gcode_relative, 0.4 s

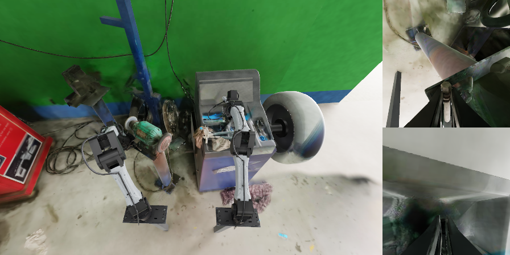R 642 -278 895, 56 -28 -78, 18 -88 44, 8. L 398 385 812, 30 -29 -91, 66 -62 42, 12. Camera -120 -1 1676, 62 1 -79, 3 -100 0

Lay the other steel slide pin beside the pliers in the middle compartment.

T1 G91 G1 X-1.2 Y-1.5 Z27.7 A2.9 B-2.6 C0.9 S0.0
T2 G91 G1 X-0.4 Y0.1 Z8.7 A0.0 B0.0 C0.0 S2.2
